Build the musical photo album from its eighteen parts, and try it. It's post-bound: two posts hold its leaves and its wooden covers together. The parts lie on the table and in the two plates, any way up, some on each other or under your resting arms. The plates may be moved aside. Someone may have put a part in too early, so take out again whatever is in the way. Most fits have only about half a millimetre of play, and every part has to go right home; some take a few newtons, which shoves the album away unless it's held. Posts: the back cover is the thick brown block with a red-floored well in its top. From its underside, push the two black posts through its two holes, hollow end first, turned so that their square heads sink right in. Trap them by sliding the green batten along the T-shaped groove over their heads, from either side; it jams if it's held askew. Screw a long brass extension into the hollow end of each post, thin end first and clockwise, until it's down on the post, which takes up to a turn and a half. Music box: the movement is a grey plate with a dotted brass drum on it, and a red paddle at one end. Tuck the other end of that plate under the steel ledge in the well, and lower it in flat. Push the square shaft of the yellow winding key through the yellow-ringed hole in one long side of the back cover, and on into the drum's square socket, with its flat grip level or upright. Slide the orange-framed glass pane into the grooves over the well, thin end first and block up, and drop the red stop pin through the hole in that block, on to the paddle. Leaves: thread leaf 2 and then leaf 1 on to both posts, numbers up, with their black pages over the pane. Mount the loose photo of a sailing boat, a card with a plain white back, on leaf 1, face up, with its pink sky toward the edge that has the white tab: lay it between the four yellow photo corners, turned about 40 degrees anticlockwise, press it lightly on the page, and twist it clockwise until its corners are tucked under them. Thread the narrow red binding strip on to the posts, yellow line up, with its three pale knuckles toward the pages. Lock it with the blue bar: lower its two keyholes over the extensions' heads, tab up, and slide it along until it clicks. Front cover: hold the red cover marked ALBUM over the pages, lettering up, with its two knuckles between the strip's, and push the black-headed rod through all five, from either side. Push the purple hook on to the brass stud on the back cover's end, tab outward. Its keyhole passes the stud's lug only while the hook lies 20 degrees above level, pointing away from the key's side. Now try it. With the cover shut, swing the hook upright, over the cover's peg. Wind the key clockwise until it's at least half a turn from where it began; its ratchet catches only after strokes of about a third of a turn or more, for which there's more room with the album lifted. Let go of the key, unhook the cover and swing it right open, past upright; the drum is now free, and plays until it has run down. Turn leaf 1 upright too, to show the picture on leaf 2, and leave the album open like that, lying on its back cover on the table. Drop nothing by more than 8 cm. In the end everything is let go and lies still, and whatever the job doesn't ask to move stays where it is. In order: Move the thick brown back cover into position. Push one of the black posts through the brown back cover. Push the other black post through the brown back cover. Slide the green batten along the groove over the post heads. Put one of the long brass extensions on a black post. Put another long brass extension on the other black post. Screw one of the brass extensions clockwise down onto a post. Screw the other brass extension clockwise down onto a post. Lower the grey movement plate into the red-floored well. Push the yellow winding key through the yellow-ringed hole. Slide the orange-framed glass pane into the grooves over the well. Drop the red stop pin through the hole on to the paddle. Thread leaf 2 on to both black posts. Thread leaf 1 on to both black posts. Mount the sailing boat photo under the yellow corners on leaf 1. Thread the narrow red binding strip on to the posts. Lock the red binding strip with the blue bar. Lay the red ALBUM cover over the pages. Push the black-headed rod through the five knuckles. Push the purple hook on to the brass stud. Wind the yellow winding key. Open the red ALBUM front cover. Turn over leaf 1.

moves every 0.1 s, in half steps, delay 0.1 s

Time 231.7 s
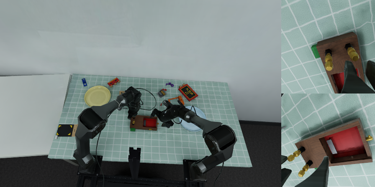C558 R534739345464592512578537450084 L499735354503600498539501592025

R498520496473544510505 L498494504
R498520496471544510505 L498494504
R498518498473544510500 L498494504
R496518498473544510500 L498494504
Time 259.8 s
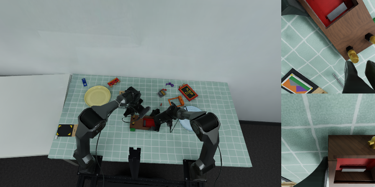C558 R524755346449586503492499400086 L498735355499600501431500428023

hold
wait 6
L500500500498456500500
L500500500498414498500
L500500500498380498500
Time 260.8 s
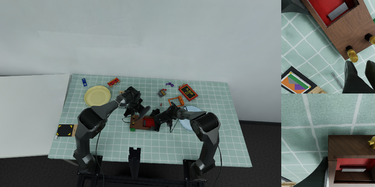C558 R524755346449586503492499400086 L498735355499600501439500421023

L502500500498368498500
L500500500498366498500
L500500500498366496500
L500500500498366496500
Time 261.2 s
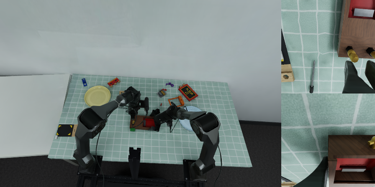C558 R524755346449586503492499400086 L497735356498600500506500400023

L500502500498364496500
L502504498498364496500
L502504498498364496500
L502504498498366496500
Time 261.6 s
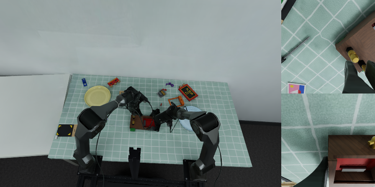C558 R524755346449586503492499400086 L497735356499600499572500431023

L502504498498366496500
L502504498498366496500
L504504498498366496500
L504504498498366496500
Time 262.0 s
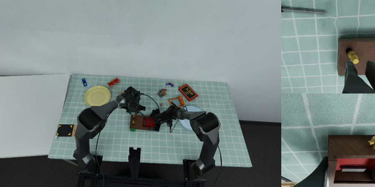C558 R524755346449586503492499400086 L496735355500600499600500499023

L506504498498366496500
L506504498498366496500
L508502498498366496500
L508504500500392496500
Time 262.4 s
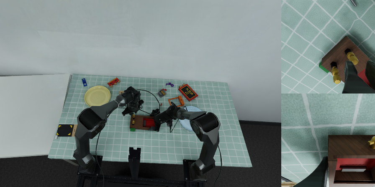C558 R524755346449586503492499400086 L496735355500600499574500567023

L508504500500418496500
L508502500500456496500
L508502500500480498500
L508502501500492498500
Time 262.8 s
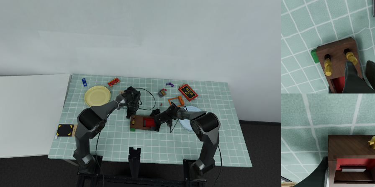C558 R524755346449586503492499400086 L496735355501600500539500592023

L508504501
L508504501
L508502501
L508502501
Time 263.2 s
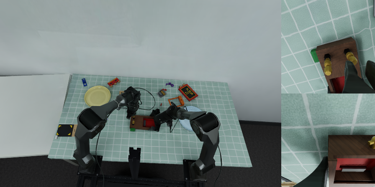C558 R524755346449586503492499400086 L496735355501600500537500593023

L508504501
L508502501
L508502501
L508502501
L508502501
L508502501
L508504500
L506504500
L504504500
L504504500
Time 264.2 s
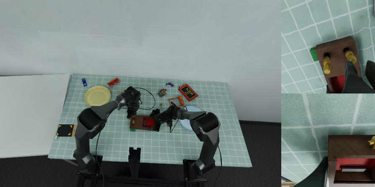C558 R524755346449586503492499400086 L497734355502600499537500593023

L504504500
L504504500
L504504500
L504504500
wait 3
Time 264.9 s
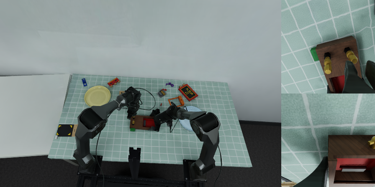C558 R524755346449586503492499400086 L497735354501600499537500593023

L499500482500506500500
L498498468502510500500
L496498462500512500500
L494496462500510500500
L492496468500510500500
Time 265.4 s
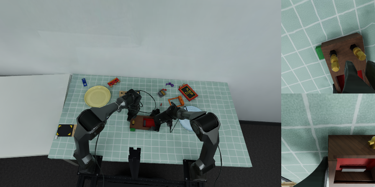C558 R524755346449586503492499400086 L498735350501600499540500592023

L492496472502510500500
L495496478502508500500
L495496480500506500500
L493496480500506500500
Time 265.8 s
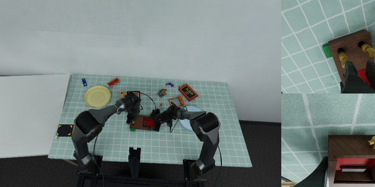C558 R524755346449586503492499400086 L497735346502600499543500590023

L491496485500506500500
L493496484500506500500
L493496486502506500500
L495498486
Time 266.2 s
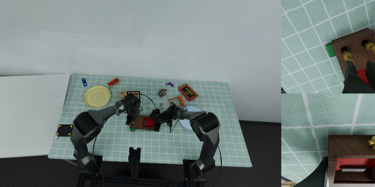C558 R524755346449586503492499400086 L497735344502600499545500590023

L493498488
L494498492
L494498494
L494498496
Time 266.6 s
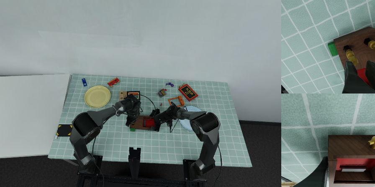C558 R524755346449586503492499400086 L497735343502600499546500589023

L492498497
L492498497
L492498497
L492498499
L494498498
L494498498
L494498498
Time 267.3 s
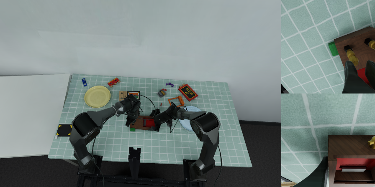C558 R524755346449586503492499400086 L497735343502600499546500589023

L494498498
L494498498
L496498498
hold
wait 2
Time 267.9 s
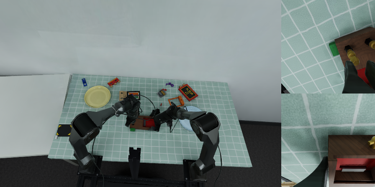C558 R524755346449586503492499400086 L497734343502600500546499589023

L498500500500548502500
L498500500502592502500
L498500500502626504500
L498500502502636504500
L498500500502640504500
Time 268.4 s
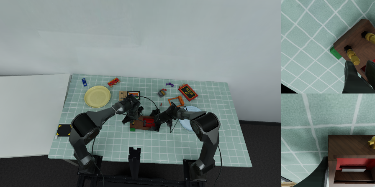C558 R524755346449586503492499400086 L497734343502600499582499558023

L500500502502640502500
L498500500502614502500
L498500500502586502500
L496500500500546502500
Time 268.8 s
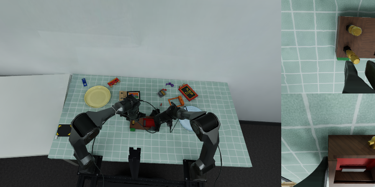C558 R524755346449586503492499400086 L497734343501600499599499488023

L496500502500522502500
L496498502500506502500
hold
hold
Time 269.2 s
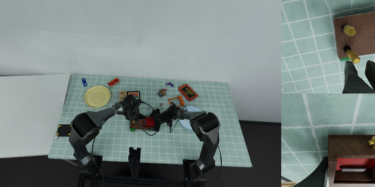C558 R524755346449586503492499400086 L497735343500600499597499475023

L498510502
L498518504
L498522504
L498524504
L500526506
L498524506
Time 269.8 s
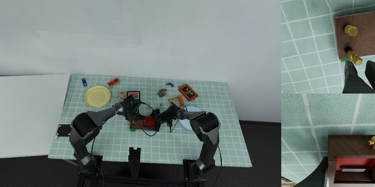C558 R524755346449586503492499400086 L497736343500600499597499475023

L498524504
L498522504
L498520504
L498518504
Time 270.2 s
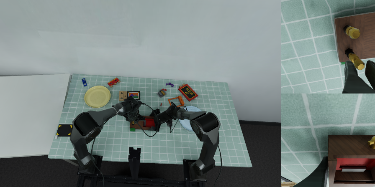C558 R524755346449586503492499400086 L497739343500600499597499475023

L498516504
L498514504
L496512504
L496510504
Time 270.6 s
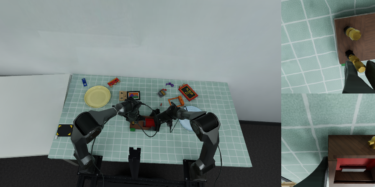C558 R524755346449586503492499400086 L497740343500600499597499475023

L496510504
L496510504
L496510504
L496510504
L498508502
L498504502
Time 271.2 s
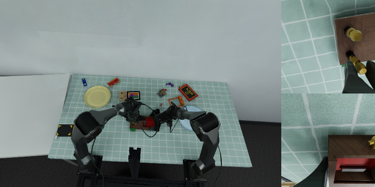C558 R524755346449586503492499400086 L497741343500600498597500475023

hold
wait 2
L498500502500502500495
L498500502500502500495
L498500500500500500495
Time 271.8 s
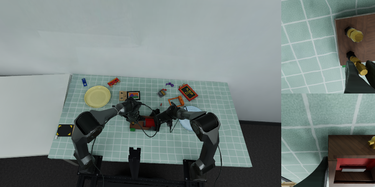C558 R524755346449586503492499400086 L497741343500600498597500474020

L500500500500500500495
L500500500500500500495
L500500500500500500495
L500500500500500500495
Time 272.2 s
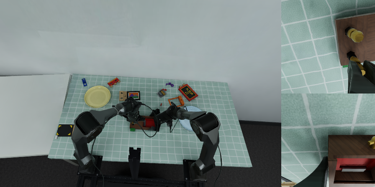C558 R524755346449586503492499400086 L497741343500600498597500474014

L500500500500500500495
L500500500500500500495
L500500500500546500508
L500500500500592500500
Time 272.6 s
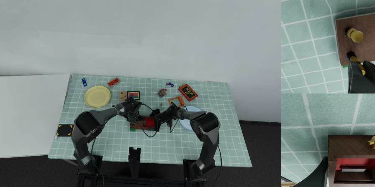C558 R524755346449586503492499400086 L497741344500600498596500472013

L500500500502626502500
L500500500502638502500
L500500500502640502500
L500500500502642502500
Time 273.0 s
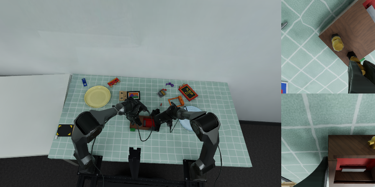C558 R524755346449586503492499400086 L497741344499600499559500419013

L500502500502642502500
L502502500502642502500
L502502500502642502500
L502500500502642502500
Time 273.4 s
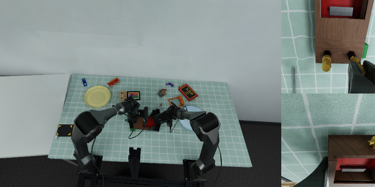C558 R524755346449586503492499400086 L497741344499600500473500404013

L502500502502642502500
L502500502502642502500
L502500502502614502500
L502500502502586502500
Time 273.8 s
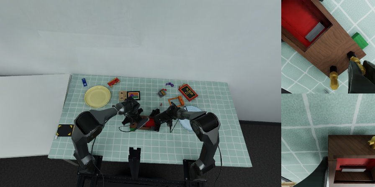C558 R524755346449586503492499400086 L497741344499600501418500443013

L502500502502546500514
L502498502500522500510
L502498502500508500500
hold
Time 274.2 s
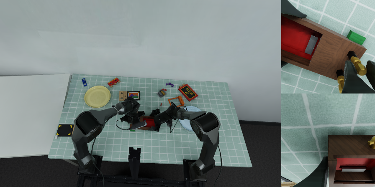C558 R524755346449586503492499400086 L497741344500600502405500468024

L504498502
hold
L502498500500458498500
L502498502498414498500
L502496502498380498500
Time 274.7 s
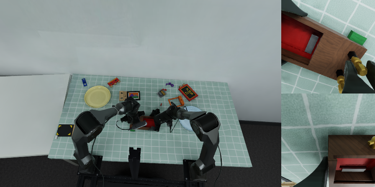C558 R524755346449586503492499400086 L497742344500600502409500459024

L502496500496368498500
L502498500498366498500
L502498500498364498500
L502496500496364498500
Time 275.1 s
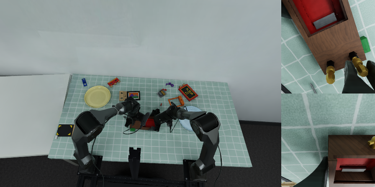C558 R524755346449586503492499400086 L497742344499600501458501409024

L500496498496364496500
L500498498496366496500
L500498498496364498500
L500496496496364498500
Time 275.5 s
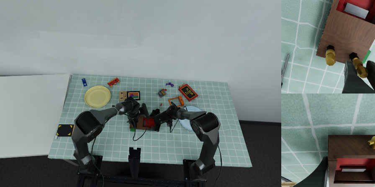C558 R524755346449586503492499400086 L497742345499600500531501405024

L500496494496364498500
L502496496496364496500
L502496496496364496500
L502498496496364496500
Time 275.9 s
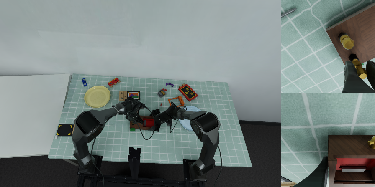C558 R524755346449586503492499400086 L496742345499600499588500452024

L502496494496364496500
L502496494496364496500
L502496494496364496500
L504496494496364496500
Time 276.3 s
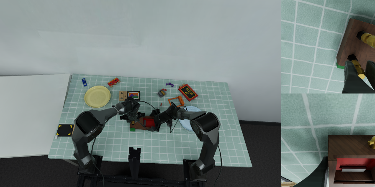C558 R524755346449586503492499400086 L496742344500600499597500525024

L504496494496364496500
L504496494496390496500
L506496496498416496500
L506496496498454498495
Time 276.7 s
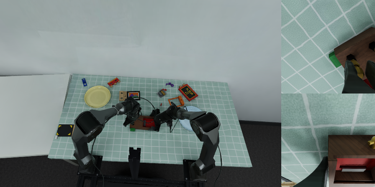C558 R524755346449586503492499400086 L496742344501600500559500581024

L506496496498476498495
L506496496500492498495
L508496498500496498495
L508496498500498498495
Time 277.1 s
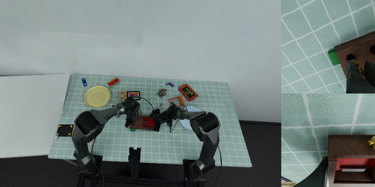C558 R524755346449586503492499400086 L496742344501600500547500588017

L506496496500498498495
L506496498500498498495
L506496496500498498495
L506496496498498498495
